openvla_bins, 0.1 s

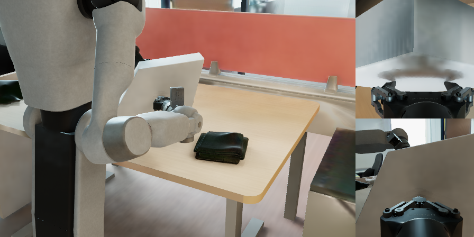R -68 -77 1353, -29 -30 91, 96 -7 28, 0. L -87 -127 1498, 56 80 -23, -79 60 14, 102. Camera 594, -1 -93 -38

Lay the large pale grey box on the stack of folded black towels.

128 131 128 126 128 128 0 126 129 132 129 126 129 255
